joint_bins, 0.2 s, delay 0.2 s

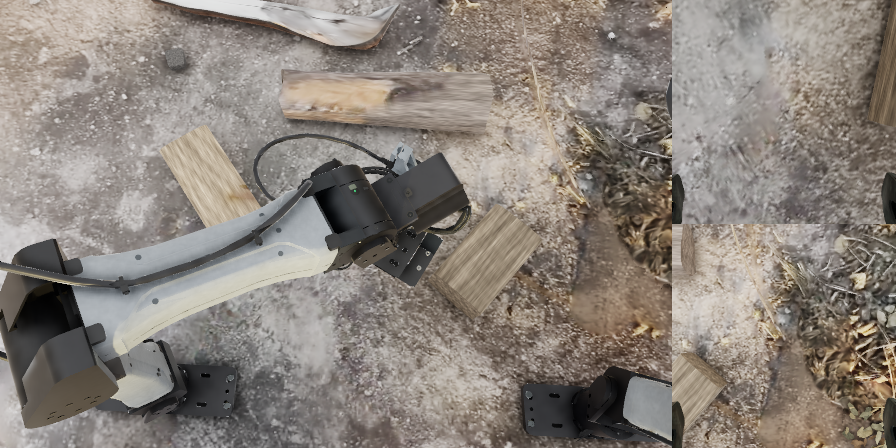R joints -13 77 98 -84 -7 -12, 276 -351 311, 47 2 -88, 2 -100 -1, 98. L joints -60 94 79 -57 -11 -28, 211 13 149, 31 -15 -94, -49 -87 -2, 98. Camera -2 61 768, 34 2 -94, 5 -100 0

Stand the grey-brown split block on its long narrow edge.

128 128 128 128 128 128 255 123 140 135 132 130 129 255
